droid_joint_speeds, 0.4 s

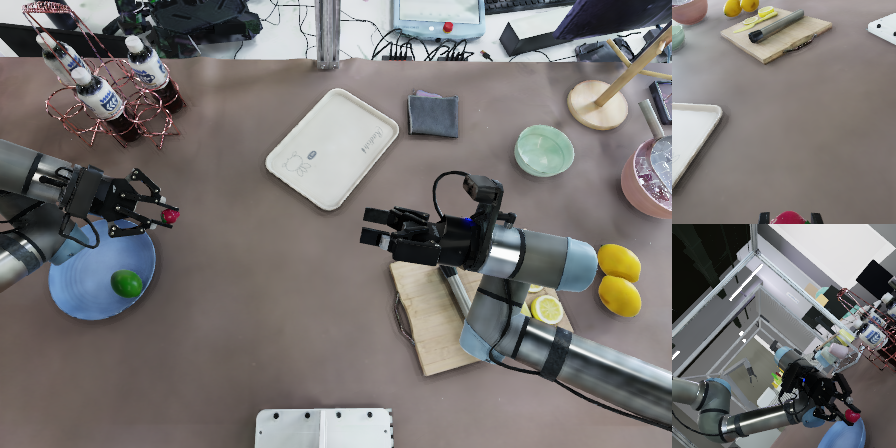R joints 30 -66 85 25 98 68, 402 -61 304, 21 98 0, 64 -14 -75, 88. L joints -53 -113 -64 -193 -146 16, 483 308 127, -9 -75 -65, -92 32 -25, 31. Camera 212 -14 816, 35 -2 -94, -1 -100 1

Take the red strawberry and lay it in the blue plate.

[0.00, 0.00, 0.00, 0.00, 0.00, 0.00, 0.00, -0.19, 0.31, -0.07, 0.27, -0.24, 0.03, 0.99]
